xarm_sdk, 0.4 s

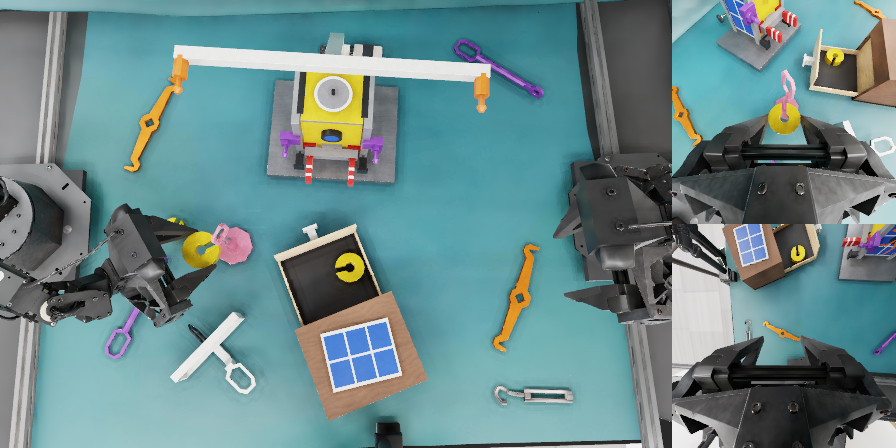R -86 -265 214, -13 41 -90, 99 1 -14, 63. L -44 190 68, 37 -63 -68, -86 -51 0, 52. Camera -150 0 778, 20 -1 -98, -2 -100 0
right.set_servo_cartesian([-85.8, -265.4, 214.1, -171.0, -23.7, 86.8])
right.set_gripper_position(850)
left.set_servo_cartesian([-43.8, 189.6, 68.2, -180.0, -47.3, -59.6])
left.set_gripper_position(700)

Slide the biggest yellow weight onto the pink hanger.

right.set_servo_cartesian([-85.8, -265.5, 213.8, -171.0, -23.6, 86.8])
left.set_servo_cartesian([-47.6, 184.1, 72.9, -180.6, -47.8, -59.6])
left.set_gripper_position(545)
